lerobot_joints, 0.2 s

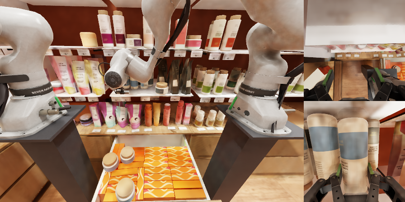R joints 88 48 -8 -97 -91 110 -33, 334 169 668, 98 8 -17, -8 100 1, 57. L joints 27 -86 32 -157 15 97 39, 137 683 956, 49 -1 -87, 1 -100 2, 91. Camera -427 -3 851, 89 -3 -46, -2 -100 1
{"right_j1.pos": 88.2, "right_j2.pos": 48.1, "right_j3.pos": -8.3, "right_j4.pos": -97.0, "right_j5.pos": -90.5, "right_j6.pos": 110.0, "right_j7.pos": -33.2, "right_grip.pos": 63, "left_j1.pos": 26.7, "left_j2.pos": -86.3, "left_j3.pos": 32.3, "left_j4.pos": -157.0, "left_j5.pos": 15.2, "left_j6.pos": 97.0, "left_j7.pos": 38.6, "left_grip.pos": 100}

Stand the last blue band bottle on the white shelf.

{"right_j1.pos": 87.2, "right_j2.pos": 51.8, "right_j3.pos": -8.8, "right_j4.pos": -91.5, "right_j5.pos": -91.8, "right_j6.pos": 111.2, "right_j7.pos": -35.3, "right_grip.pos": 19, "left_j1.pos": 26.7, "left_j2.pos": -86.3, "left_j3.pos": 32.3, "left_j4.pos": -157.0, "left_j5.pos": 15.2, "left_j6.pos": 97.0, "left_j7.pos": 38.6, "left_grip.pos": 100}
